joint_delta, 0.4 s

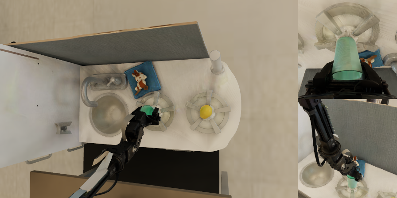R joints -4 29 43 -1 -16 1, 326 -28 82, 55 -5 -83, 6 100 -2, 47. Camera 353 -245 732, 2 31 -95, 2 -95 -31

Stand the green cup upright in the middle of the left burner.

R496514500485482511509
